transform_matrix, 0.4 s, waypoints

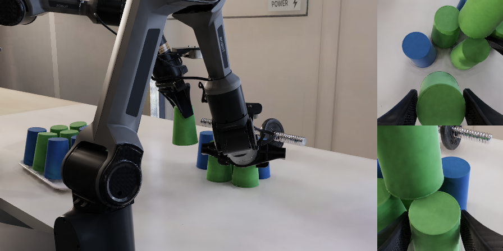R 429 -214 60, 78 45 -43, 50 -87 0, 49. L 390 -69 151, 36 -21 -91, -50 -86 1, 45. Camera -298 -728 321, 71 67 -21, 68 -73 0
right matrix: 0.378 0.495 0.782 0.429 0.215 -0.869 0.446 -0.214 0.901 0.000 -0.435 0.060; gripper: 0.049
left matrix: 0.788 -0.502 0.356 0.390 -0.454 -0.865 -0.213 -0.069 0.415 0.007 -0.910 0.151; gripper: 0.045

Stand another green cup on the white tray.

right matrix: 0.377 0.495 0.783 0.429 0.214 -0.869 0.446 -0.214 0.901 -0.001 -0.434 0.060; gripper: 0.045
left matrix: 0.862 -0.202 0.464 0.291 -0.170 -0.979 -0.111 0.022 0.477 0.017 -0.879 0.199; gripper: 0.041
